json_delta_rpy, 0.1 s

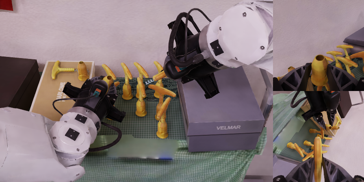R 511 -41 300, 48 44 -76, 59 48 65, 12. L 599 103 183, 96 -22 -19, -28 -88 -38, 28. Camera 14 5 728, 71 3 -70, 3 -100 -2

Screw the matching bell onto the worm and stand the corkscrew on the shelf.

{"right": {"position": {"x": -0.4, "y": 0.5, "z": 0.9}, "rotation": {"roll": -5.3, "pitch": -4.1, "yaw": 7.5}, "grip": 0.00}, "left": {"position": {"x": -5.9, "y": -17.3, "z": 4.4}, "rotation": {"roll": 2.1, "pitch": -2.5, "yaw": -1.2}, "grip": 0.00}}
